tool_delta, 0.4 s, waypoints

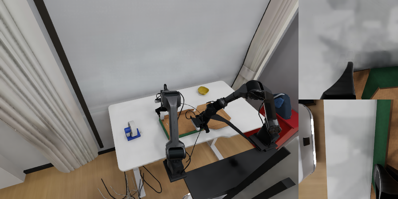R 350 921 653, -15 99 1, -32 -6 94, 3. L 114 928 800, 4 100 -1, 96 -4 27, 76. Camera 961, 0 69 73, 100 1 0

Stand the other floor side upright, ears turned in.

R494495505502498502497 L495462505489500494511
